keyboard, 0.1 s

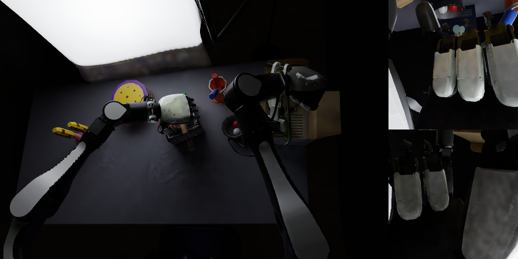R 140 664 205, -8 98 17, -90 0 -43, 43, tips 39 106 69, 43 38 74, 22 73 5, 37 71 -9, 48 71 -25. L -188 762 178, 27 67 -70, 92 3 38, 22, tips 44 -95 70, 44 -46 72, 22 -72 11, 34 -72 -3, 47 -70 -18. Camera 867, -19 96 22, 98 20 0

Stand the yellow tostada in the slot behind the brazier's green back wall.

R> d1 z7 L> d1 r4 w1 z6
